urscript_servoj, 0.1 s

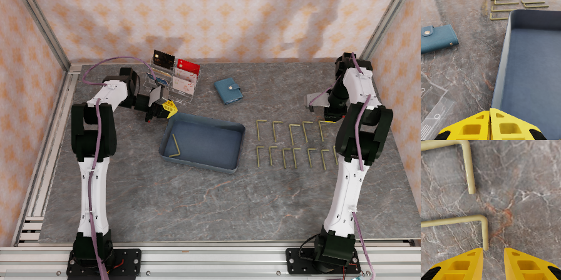R joints -12 142 126 -73 0 -95, 476 -406 31, 2 -1 -100, 99 -12 2, 17. L joints 1 148 118 -57 67 88, 487 132 55, -1 -92 -38, -100 3 -3, 0. Camera -149 9 952, 50 0 -87, -1 -100 0
servoj([-0.2114, 2.4748, 2.2030, -1.2675, 0.0022, -1.6638]) # right
rq_move(207) # right
servoj([0.0172, 2.5754, 2.0524, -0.9878, 1.1769, 1.5379]) # left
rq_move(255) # left

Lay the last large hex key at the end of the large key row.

servoj([-0.1815, 2.3685, 2.3147, -1.4547, -0.0070, -1.5640]) # right
rq_move(191) # right
servoj([0.0100, 2.6182, 2.0507, -0.9874, 1.1434, 1.5444]) # left
